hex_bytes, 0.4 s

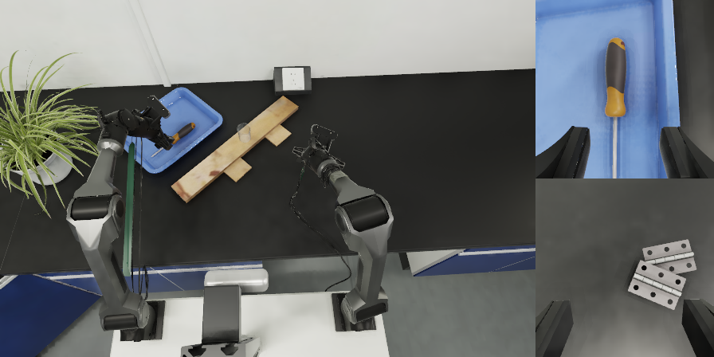R 169 898 546, 22 86 46, 92 -2 -39, 64. L -337 839 614, 21 85 49, 70 22 -68, 46. Camera 968, 0 88 47, 100 0 0

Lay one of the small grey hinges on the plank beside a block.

7CB84D8336DC8C6A6354180080080080080080085C
